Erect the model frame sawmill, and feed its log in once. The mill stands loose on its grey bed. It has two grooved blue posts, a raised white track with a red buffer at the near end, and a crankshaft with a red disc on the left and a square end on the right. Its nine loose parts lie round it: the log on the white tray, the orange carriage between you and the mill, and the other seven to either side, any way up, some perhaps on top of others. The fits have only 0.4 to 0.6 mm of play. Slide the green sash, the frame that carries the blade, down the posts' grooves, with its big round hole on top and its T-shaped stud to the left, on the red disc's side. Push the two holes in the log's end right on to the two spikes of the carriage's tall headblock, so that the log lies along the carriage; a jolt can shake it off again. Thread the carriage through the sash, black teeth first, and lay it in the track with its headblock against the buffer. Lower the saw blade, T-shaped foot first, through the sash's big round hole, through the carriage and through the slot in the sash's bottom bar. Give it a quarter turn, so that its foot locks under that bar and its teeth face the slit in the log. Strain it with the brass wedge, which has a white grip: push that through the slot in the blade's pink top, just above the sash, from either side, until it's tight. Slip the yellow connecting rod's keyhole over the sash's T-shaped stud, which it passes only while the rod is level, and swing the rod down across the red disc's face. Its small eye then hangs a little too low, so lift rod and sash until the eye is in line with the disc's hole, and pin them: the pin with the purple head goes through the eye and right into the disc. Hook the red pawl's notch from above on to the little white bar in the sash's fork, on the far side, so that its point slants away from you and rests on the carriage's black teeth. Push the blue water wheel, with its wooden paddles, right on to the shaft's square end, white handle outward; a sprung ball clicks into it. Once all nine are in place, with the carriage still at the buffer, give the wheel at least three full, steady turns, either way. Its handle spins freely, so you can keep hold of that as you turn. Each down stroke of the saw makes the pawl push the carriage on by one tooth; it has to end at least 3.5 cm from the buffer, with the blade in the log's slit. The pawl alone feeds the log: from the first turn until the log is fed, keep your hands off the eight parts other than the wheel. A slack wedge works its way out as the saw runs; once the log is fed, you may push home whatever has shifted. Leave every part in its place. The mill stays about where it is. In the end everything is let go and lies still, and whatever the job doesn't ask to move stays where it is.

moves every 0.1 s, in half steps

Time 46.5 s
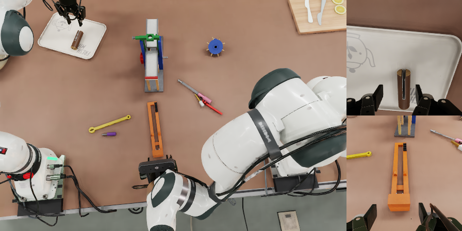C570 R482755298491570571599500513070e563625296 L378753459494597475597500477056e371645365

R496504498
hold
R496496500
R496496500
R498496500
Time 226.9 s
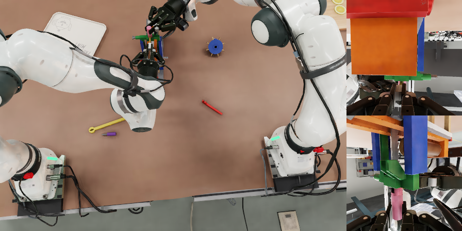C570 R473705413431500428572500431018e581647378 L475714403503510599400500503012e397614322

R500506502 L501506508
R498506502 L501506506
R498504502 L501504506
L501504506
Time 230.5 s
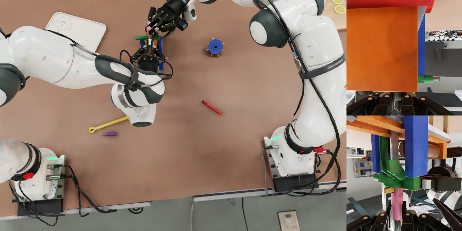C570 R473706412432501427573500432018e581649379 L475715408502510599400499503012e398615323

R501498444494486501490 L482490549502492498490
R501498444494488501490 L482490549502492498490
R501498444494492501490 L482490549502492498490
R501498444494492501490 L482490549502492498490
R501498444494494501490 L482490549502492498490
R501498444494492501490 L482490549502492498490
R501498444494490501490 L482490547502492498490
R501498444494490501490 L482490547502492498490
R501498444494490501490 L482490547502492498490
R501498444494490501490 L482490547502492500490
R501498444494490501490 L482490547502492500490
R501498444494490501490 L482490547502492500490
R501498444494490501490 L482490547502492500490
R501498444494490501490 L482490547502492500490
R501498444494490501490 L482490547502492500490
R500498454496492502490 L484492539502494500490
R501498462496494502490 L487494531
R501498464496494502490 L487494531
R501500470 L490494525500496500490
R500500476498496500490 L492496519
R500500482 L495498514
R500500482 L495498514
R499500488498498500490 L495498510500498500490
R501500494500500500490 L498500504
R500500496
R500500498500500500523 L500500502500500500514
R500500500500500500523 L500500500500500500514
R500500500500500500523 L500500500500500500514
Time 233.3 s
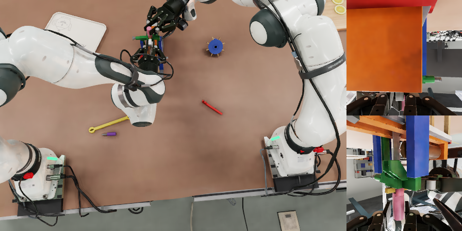C570 R473706413431502427573500431033e581648379 L476715408503510599400499504024e398615323

R502498496500498500514 L494500501500498500505
R505498490 L490498503
R505498488 L488498503
R507500489 L488496503
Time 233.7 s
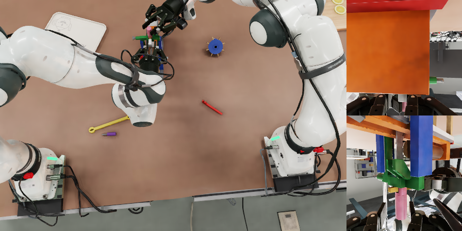C570 R472706413431502427573501431041e581648379 L476715407504511599400499504026e398616323

R507500491 L488496503
R509500493 L488496503
R509500495 L488496501
R508502497 L490496501
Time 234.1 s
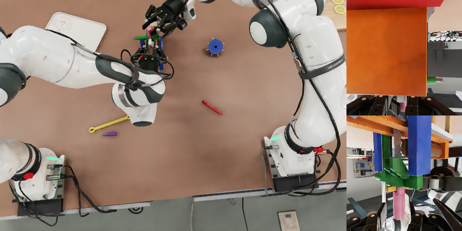C570 R472705412432501427573501432041e580648379 L476715408503510599400499503026e398616323

R506504499 L490498499
R504504498 L492498497
L494500495
L494500495
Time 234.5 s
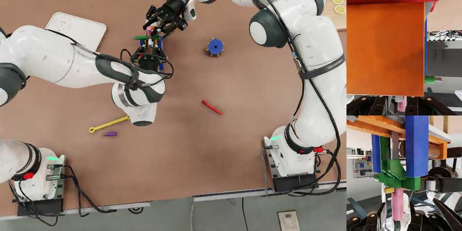C570 R473706412432501426574500432041e580649379 L475715408503510599400499503026e398616324

L494500495
L496500496
L496500496
L498498496
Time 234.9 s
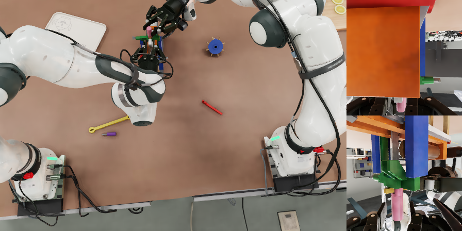C570 R473706412432501426574500432041e580649379 L475715408502510599400499502026e398616324

L498498496
L500496496
hold
hold
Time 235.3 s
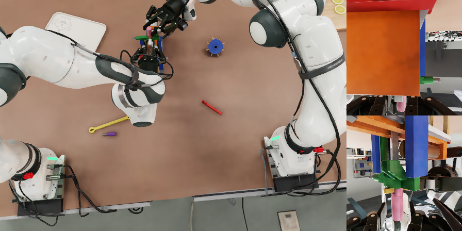C570 R473706412432501426574500432041e580649379 L475715408502510599400499502026e398616323

hold
hold
hold
hold
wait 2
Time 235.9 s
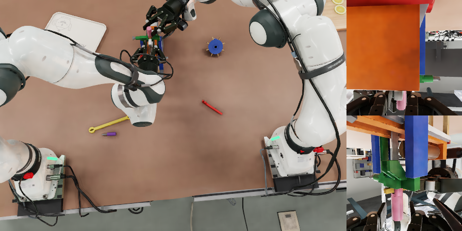C570 R473706412432501426574500432041e580649379 L475714408502510599400499502026e398615323

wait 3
L500500480
L500498458
L500494436500498502500
L499486422500496502500
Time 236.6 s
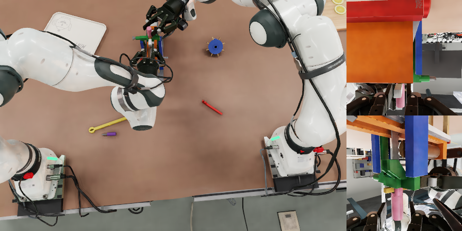C570 R473706412432501426574500432041e581649379 L474715403501512599400499501026e398614322

L497480417499486506500
L495478421497478510500
L492474431495468514506
L493474441491462515506
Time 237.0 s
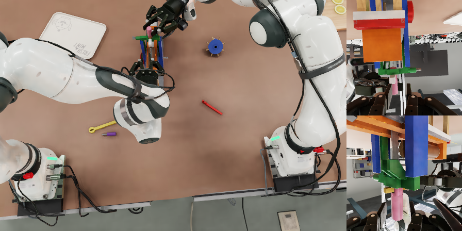C570 R473706412432501426574500432041e581649379 L470712390488514598401493489030e399613317

L492472451489456515505
L490474459485454515500
L487476463482452517500
L485482467482452517500
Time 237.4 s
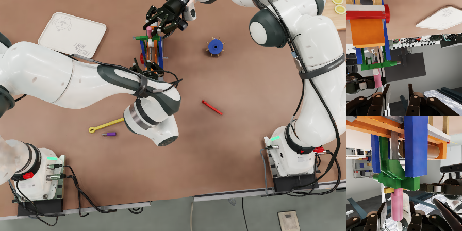C570 R473706412432501426574500432041e581648379 L465705382465519592407483467032e400613314

L483484468480452516500
L481486470480452516500
L478484472478452516500
L478482474478450516500
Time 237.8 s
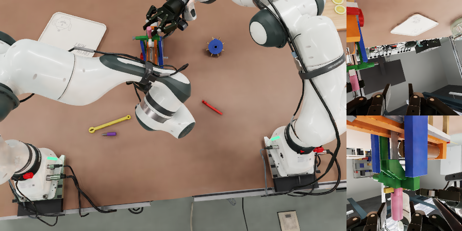C570 R473706412432501426574500432041e581648379 L458700377442524578419472449032e403615314

L476480476477450514500
L476480478477450514500
L474480482475452514500
L471478485475452514500
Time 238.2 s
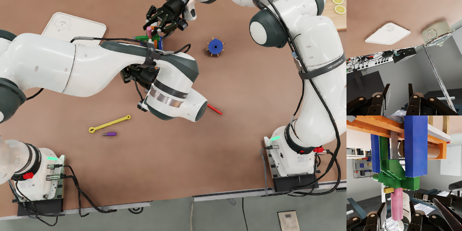C570 R473706412432501426574500432041e581648379 L452694372424527559435460436032e405617316

L467478489473452512500
L467478491473450512500
L464478493473450510500
L464478495473450510500
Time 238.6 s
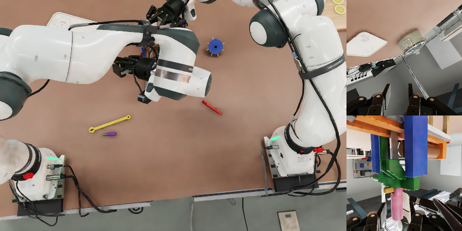C570 R473706412432501426574500432041e581648379 L444688369411529536454447429032e406619319

L464478495471450507500
L464478497471450507500
R520500524 L464478499471452505500
R540500546 L464478499471452505500
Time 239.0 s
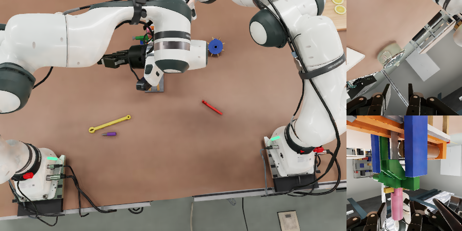C570 R474706413432501427573500432041e581648379 L435682367405530510472435429032e405621324

R561492560506496501500 L464478501472452503500
R576482567512492501500 L464478503470452503500
R578462549522484500500 L465480505472454501500
R572446526532476501500 L469482507474456500500
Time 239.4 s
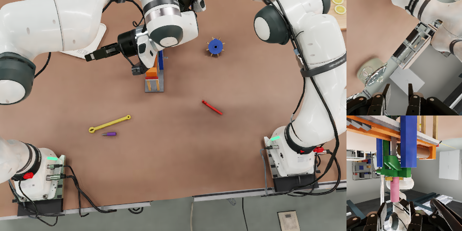C570 R485703420434506425575503434041e585648381 L428677365406529484488425435032e403622329

R554448507530476501500 L479488508480464500500
R547440490534474503520 L479490508480468500500
R546438480536474503520 L479490508480468500500
R546446478534476505519 L481490508482470500500
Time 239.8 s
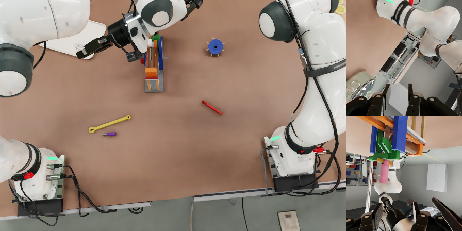C570 R491694420441516421581510442054e587644380 L423674365410528468496419442032e400622332

R545444472536474505507 L477490512482468500500
R541448466534474507500 L477490514482468500500
R537454463532474507500 L479492514482470500500
R527468470524480506500 L487498515488478501500
